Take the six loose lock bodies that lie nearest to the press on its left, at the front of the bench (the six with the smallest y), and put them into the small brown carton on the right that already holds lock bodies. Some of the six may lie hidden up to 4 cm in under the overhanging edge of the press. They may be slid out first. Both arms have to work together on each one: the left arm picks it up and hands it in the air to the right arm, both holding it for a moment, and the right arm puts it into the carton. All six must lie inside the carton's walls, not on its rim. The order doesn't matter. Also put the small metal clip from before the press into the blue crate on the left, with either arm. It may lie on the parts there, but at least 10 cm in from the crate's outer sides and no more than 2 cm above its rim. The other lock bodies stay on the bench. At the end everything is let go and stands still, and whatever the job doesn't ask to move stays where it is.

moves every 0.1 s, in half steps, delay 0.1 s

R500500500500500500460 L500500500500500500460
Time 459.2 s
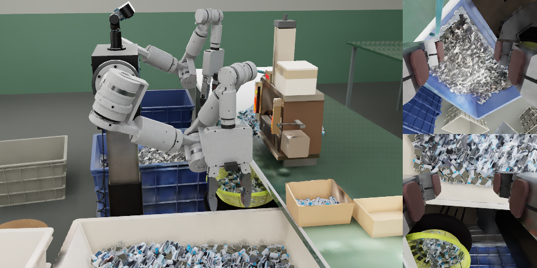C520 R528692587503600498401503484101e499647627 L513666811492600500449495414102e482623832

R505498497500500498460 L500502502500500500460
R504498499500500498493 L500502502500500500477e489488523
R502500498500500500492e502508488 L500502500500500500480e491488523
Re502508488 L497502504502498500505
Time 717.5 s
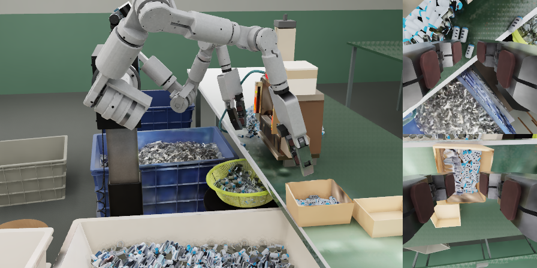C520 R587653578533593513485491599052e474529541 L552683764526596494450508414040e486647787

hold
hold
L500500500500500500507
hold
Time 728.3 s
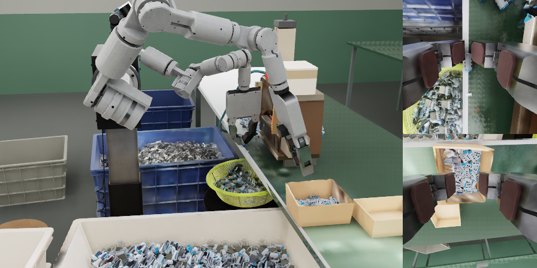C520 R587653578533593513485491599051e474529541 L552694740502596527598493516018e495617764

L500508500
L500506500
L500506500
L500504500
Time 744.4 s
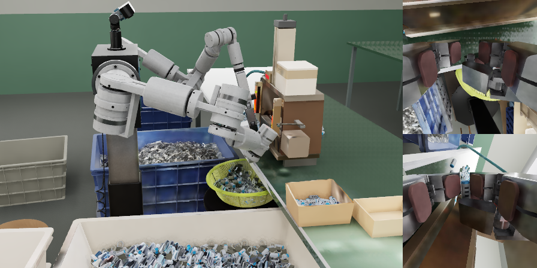C520 R554675726505515599475404515016e521611556 L564674723526596486495487401036e495627780

Le506484529
L502490502e509476534
L503482510
L498476502500500500507
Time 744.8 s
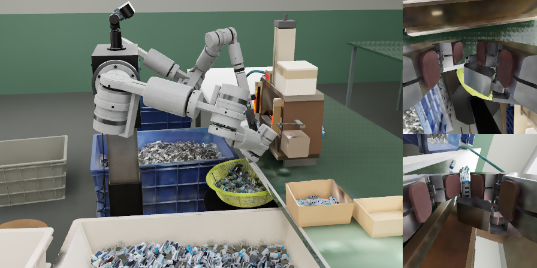C520 R553675727505514599475404515017e521611556 L563674725525596486495487401038e495625783

L494474501
L494472499e507474519
L494472501e507470523
L495472503498500500506
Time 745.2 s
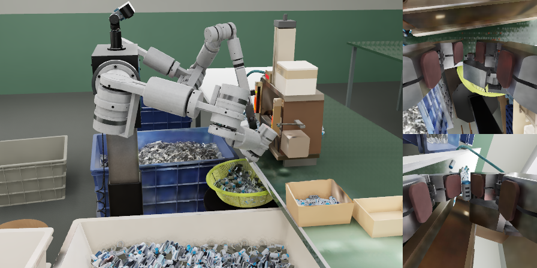C520 R553675727505514599475404515017e521611556 L562669725525596486494487401036e496621784

L495470503
L496480499
L498492498
L498500498500500500505
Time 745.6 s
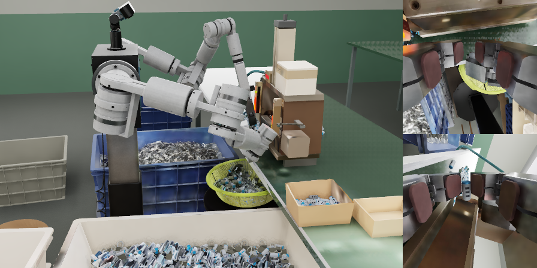C520 R553675727505514599475404515017e521611556 L562665726525596486494487401035e497618785

hold
hold
hold
L500500500500498500506
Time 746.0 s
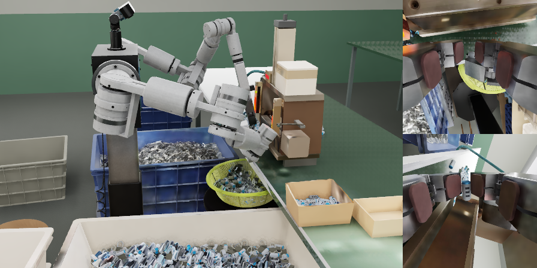C520 R553675727505514599475404515017e521611556 L561664726525596486494487401034e497617785

hold
hold
hold
L500500500500500500509
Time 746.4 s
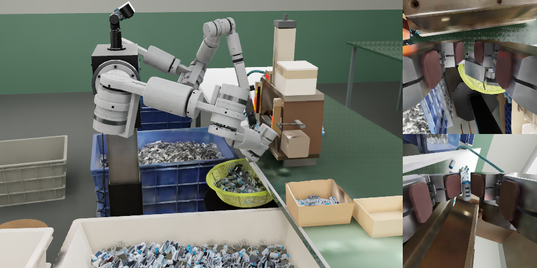C520 R553675727505514599475404515017e521611556 L561665726525596486495487401034e497617785

hold
hold
hold
L500500500500500500508
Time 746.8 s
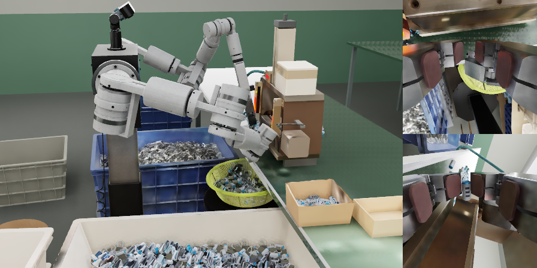C520 R553675727505514599475404515017e521611556 L561665726525596486495487401037e497617785

hold
hold
hold
L500500500500500500506
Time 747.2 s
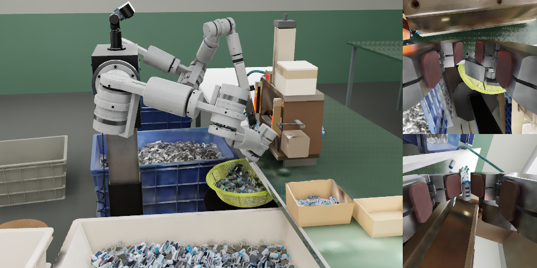C520 R553675727505514599475404515016e521611556 L561665726525596486495487401037e497617785

hold
hold
hold
L500500500500500500508
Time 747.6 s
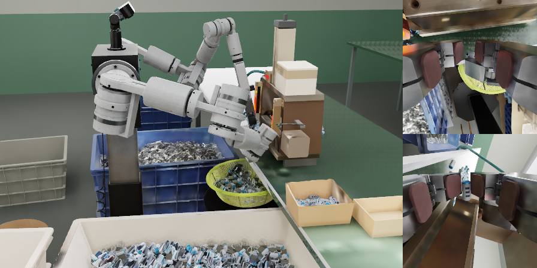C520 R553675727505514599475404515016e521611556 L561665726525596486495487401036e497617785

hold
hold
hold
L500500500500500500506
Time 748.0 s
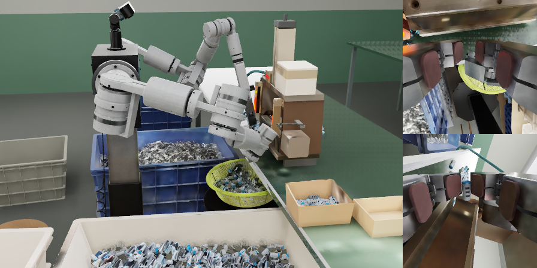C520 R553675727505514599475404515016e521611556 L561664726525596486495487401037e497617785

hold
hold
hold
L500500498500500500506
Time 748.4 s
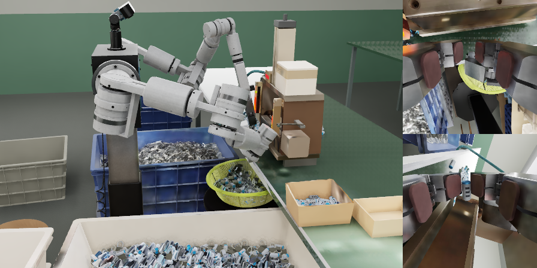C520 R553675727505514599475404515016e521611556 L561664726525596486495487401037e497617785

hold
R498500498500498498500e500498500
R489498490497494495500e502478498
R481498477489488494500e503450494 L500500500500500500506
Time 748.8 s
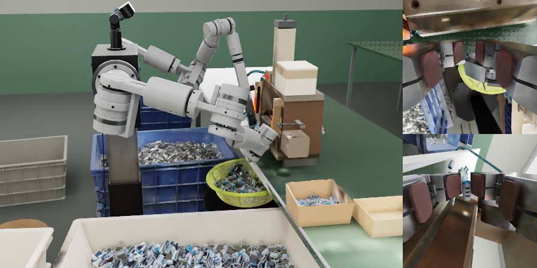C520 R553674726504515599474405515016e521609556 L562664726525596486495487401037e497617785

R474500458481482491500e501426490
R475504436476480486500e497402490
R485514411468480485500e490384486
R501522383460482486500e478374485 L500500500500500500508
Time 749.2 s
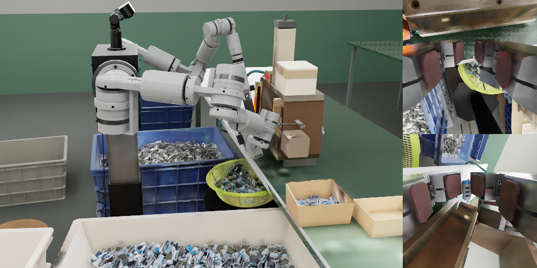C520 R549676715493530595466410526016e520592554 L562664726525596486495487401035e497617785

R522522350452488483500e464364481
R547520317446496482500e449360478
R571506290444504484500e434364478
R589490266442512483500e424374479 L498500500500500500507
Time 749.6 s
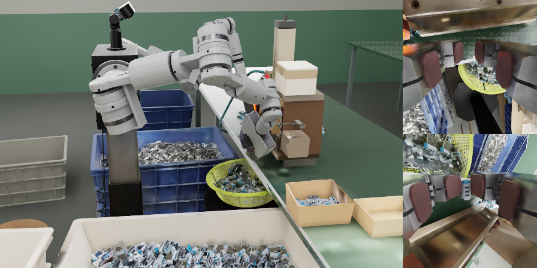C520 R554681681492563577455429554016e512565550 L562664726525596486495487401036e497617785

R599466248442520481500e412382477
R602440244448528480500e404394476
R598424245453534479500e402410476
R580412257458536480500e404426478 L500500500500500500506
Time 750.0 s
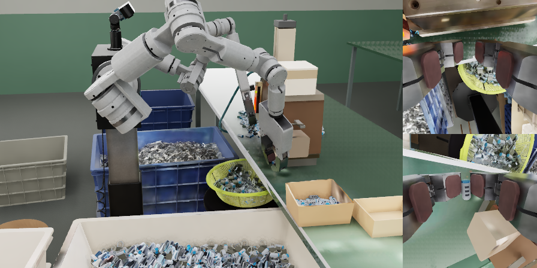C520 R574674627512589544462463585016e494541545 L562664726525596486495486401035e497617785

R561410287466534483500e414444481
R544416324474530486500e429460486
R527432369482524487500e443472488
R513458425489514492500e465484493 L500500500500500500507
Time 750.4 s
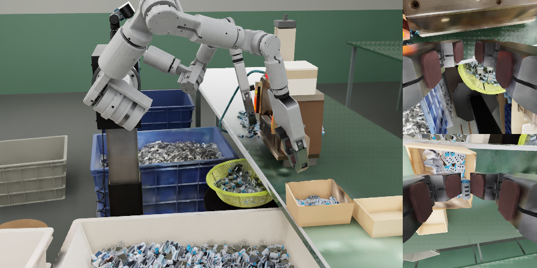C520 R586656585531594518481487597016e478530542 L562664726525596486495486401035e497617785

R502484470496504497500e488494498
R501496492
R501498496
L500500500500500500507
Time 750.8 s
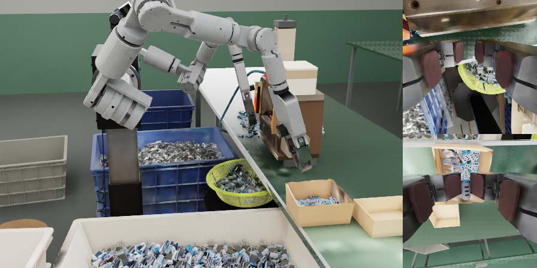C520 R587653578533593514485491598016e474528541 L562664726525596486495486401036e497617785

hold
hold
hold
L500500500500500500508
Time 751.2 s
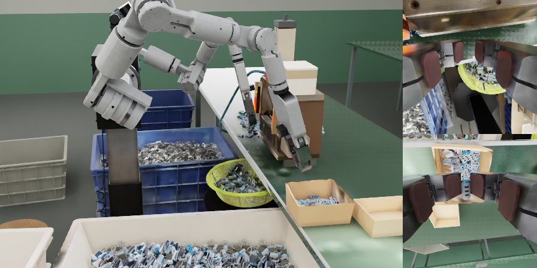C520 R587653578533593514485491598016e474528541 L562664726525596486495486401037e497617785

hold
hold
L500500500500500500506
hold
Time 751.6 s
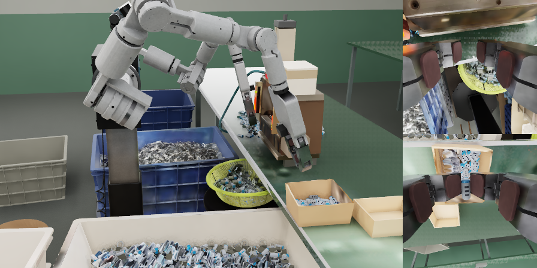C520 R587653578533593514485491598016e474528541 L562664726525596486495486401040e497617785

hold
hold
L500500500500500500506
hold
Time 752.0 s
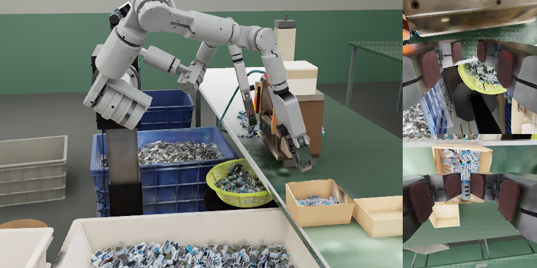C520 R587653578533593514485491598016e474528541 L562664726525596486495486401040e497617785

hold
hold
L500500500500500500508
hold
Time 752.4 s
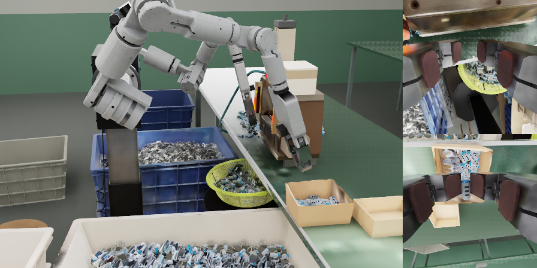C520 R587653578533593514485491598016e474528541 L562664726525596486495486401040e497617785

hold
L500500500500500500505
L500500500500500500505
hold
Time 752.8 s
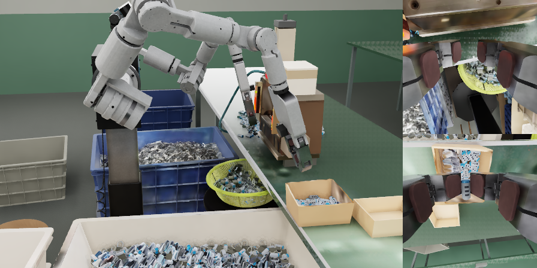C520 R587653578533593514485491598016e474528541 L562664726525596486495486401040e497617785

hold
L500500500500500500506
hold
hold
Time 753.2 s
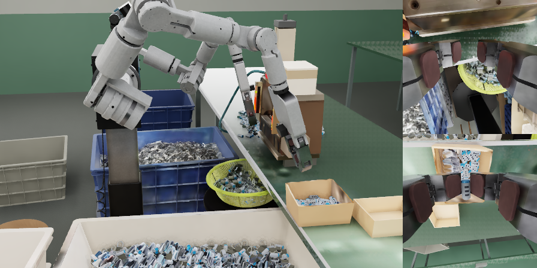C520 R587653578533593514485491598016e474528541 L562664726525596486495486401038e497617785

hold
R510534497e517506507 L500500500500500500507
R526610500498502500500e555524514
R525664506e578540519
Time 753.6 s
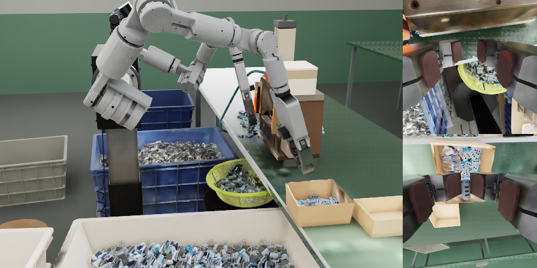C520 R590658578534593514485491598016e476529541 L562664726525596486495486401037e497617785

R503644508499498504500e566536516
R493566503e529518506 L500500500500500500508
R496516499
hold
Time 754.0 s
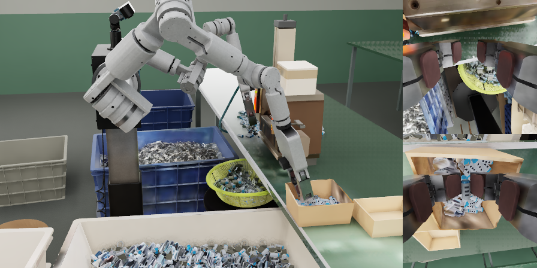C520 R590681579532594513485491599017e487535544 L562664726525596486495486401036e497617785

L500500500500500500505
hold
hold
hold
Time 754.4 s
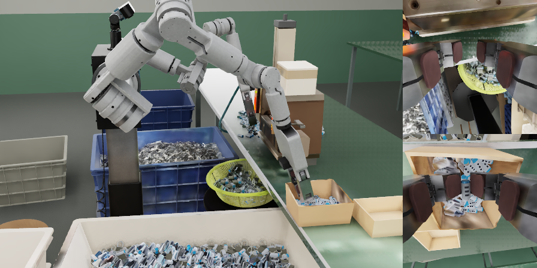C520 R590681579532594513485491598016e487535544 L562664726525596486495486401034e497617785

L500500500500500500508
hold
hold
hold
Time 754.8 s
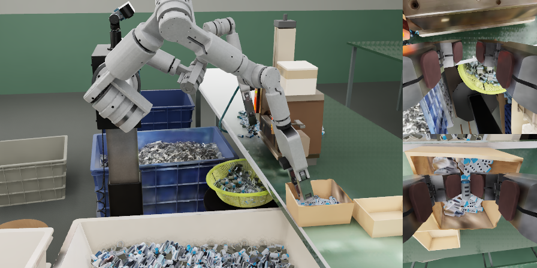C520 R590681579532594513485491598016e487535544 L562664726525596486495486401034e497617785

L500500500500500500506
hold
hold
hold
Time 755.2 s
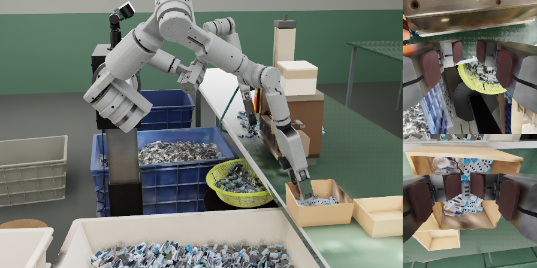C520 R590681579532594513485491598016e487535544 L562664726525596486495486401033e497617785

L500500500500500500508
hold
hold
hold
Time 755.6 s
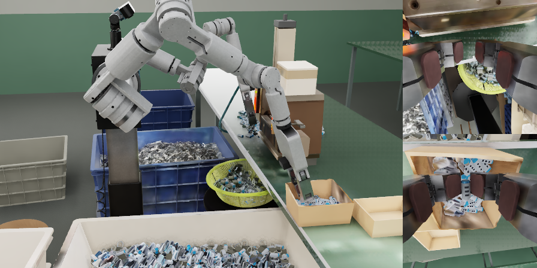C520 R590681579532594513485491598016e487535544 L562664726525596486495486401034e497617785

L500500500500500500506
hold
hold
L500500500500500500505
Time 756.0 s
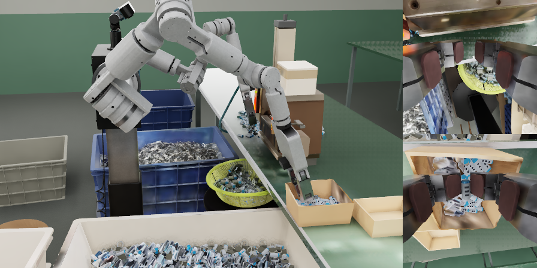C520 R590681579532594513485491598016e487535544 L562664726525596486495486401034e497617785

L500500502500500500505
hold
hold
L500500500500500500507
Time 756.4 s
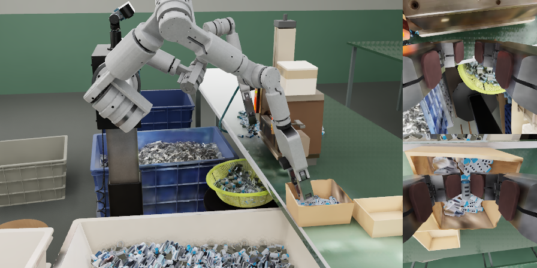C520 R590681579532594513485491598016e487535544 L561664726525596486495486401034e497617785

R500500500500500500520
R500500500500500500520
R498488498500500500506
R496476499 L500500500500500500509
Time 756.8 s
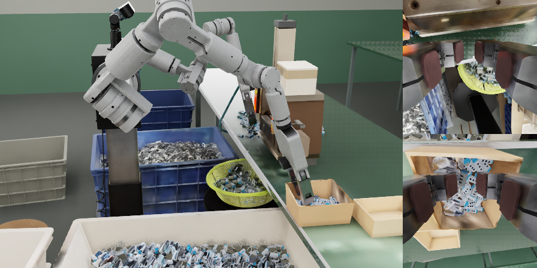C520 R590680579532594513485491598036e487535544 L562664726525596486495486401035e497617785

R498472500
R498476500500500500505
R496476499500500500517
R496474499500500500517 L500500500500500500506
